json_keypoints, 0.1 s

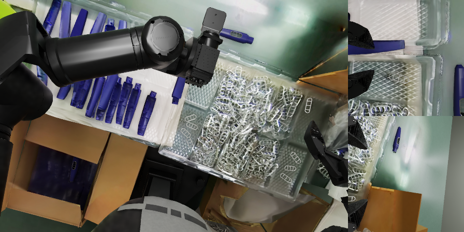R 380 -345 220, 79 20 -58, 26 -96 2, 92. L 408 19 64, 1 0 -100, -4 -100 0, 41. Camera 313 50 700, -7 -2 -100, 27 -96 0
{"right": {"points": [285.4, -369.4, 289.5, 364.9, -290.7, 218.5, 394.6, -399.1, 220.6]}, "left": {"points": [407.5, 19.7, 184.3, 406.9, -10.9, 64.4, 409.4, 49.7, 64.2]}}

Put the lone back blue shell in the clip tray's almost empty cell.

{"left": {"points": [395.6, 29.9, 184.0, 395.3, -5.9, 64.1, 396.8, 64.5, 63.8]}}
